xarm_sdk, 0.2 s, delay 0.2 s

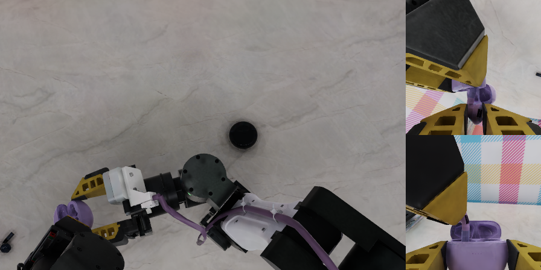R 274 156 119, -18 98 6, 98 18 0, 49. L 249 172 149, 60 9 -79, -63 66 -41, 12. Camera 180 -3 780, 28 -3 -96, -10 -100 0
right.set_servo_cartesian([274.5, 155.9, 118.8, -4.2, -86.5, -75.3])
right.set_gripper_position(446)
left.set_servo_cartesian([249.0, 171.7, 149.1, -152.9, 27.1, -123.1])
left.set_gripper_position(112)

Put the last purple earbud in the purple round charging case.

right.set_servo_cartesian([274.5, 155.9, 118.9, -4.3, -86.5, -75.2])
right.set_gripper_position(68)
left.set_servo_cartesian([249.7, 167.7, 148.3, -152.2, 26.9, -122.7])
left.set_gripper_position(0)
